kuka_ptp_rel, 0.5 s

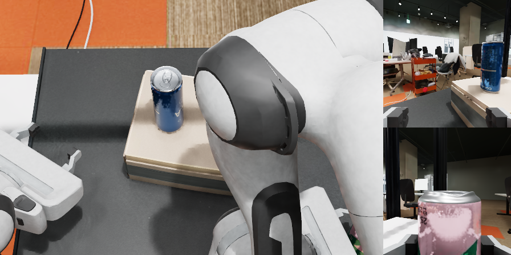R joints 26 58 7 -138 -78 88 -118, 274 -287 85, 32 -95 0, -95 -32 -1, 52. L joints 40 39 -15 -150 -121 103 -123, 416 234 150, 82 -55 -16, -55 -83 1, 76. Camera -44 5 1000, 50 0 -87, -1 -100 0

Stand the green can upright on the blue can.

R: PTP_REL {A1 0.86, A2 -15.97, A3 3.57, A4 -9.12, A5 -2.95, A6 -2.35, A7 -3.86}
R: GRIP(47.0)
L: GRIP(78.0)
